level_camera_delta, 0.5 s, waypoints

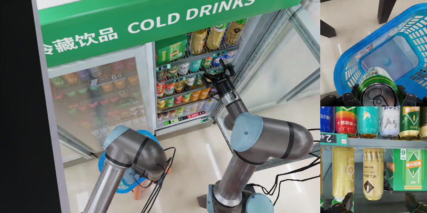R 231 1007 571, -39 0 92, -92 0 -39, 88. L -97 1623 246, 0 100 0, -100 0 -1, 67. Camera 1302, 0 94 34, 100 0 0

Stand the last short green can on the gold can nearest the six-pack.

R426650376500459500499 L532304576501539500478
